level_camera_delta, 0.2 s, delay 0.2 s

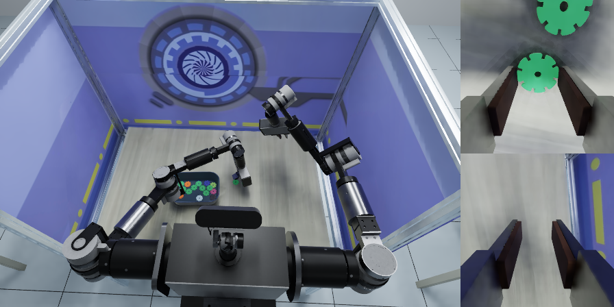R 248 1010 778, 37 89 25, 93 -33 -17, 23. L 77 1263 680, 14 99 4, -30 0 96, 32. Camera 1281, 0 83 56, 100 0 0

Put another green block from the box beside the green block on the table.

R500500500500500500501 L501501500500500500499
